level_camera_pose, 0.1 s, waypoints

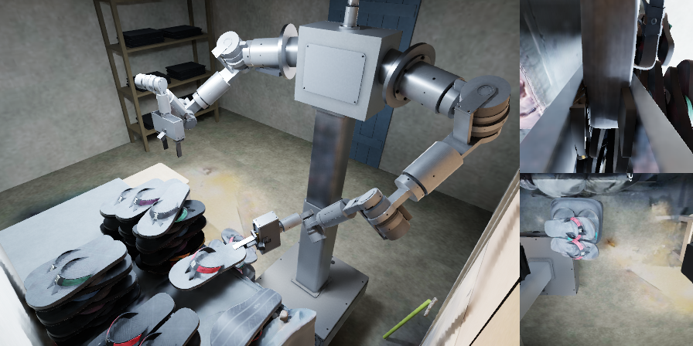R -392 707 1215, 0 100 -1, -75 1 67, 96. L -82 861 778, -88 14 -45, -9 -99 -12, 12. Camera 928, 0 56 83, 100 0 0
R402677554500600499425501567096 L480715444412514455491401488012

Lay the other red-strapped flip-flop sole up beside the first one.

L483713441410507456498401489000
